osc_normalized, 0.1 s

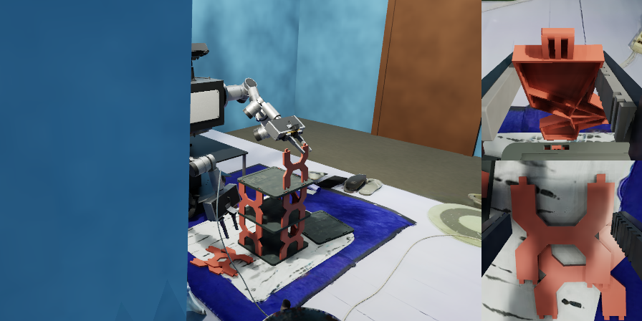R 548 -201 183, 18 18 -97, 20 -97 -14, 56. L 651 107 483, 85 -2 -52, -2 -100 0, 36. Camera 1500 -998 938, -70 62 -34, 66 75 0

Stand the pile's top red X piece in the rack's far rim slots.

[0.000, 0.000, 0.000, 0.000, 0.000, 0.000, -0.23, -0.004, 0.002, -0.009, 0.000, 0.000, 0.000, 1.00]
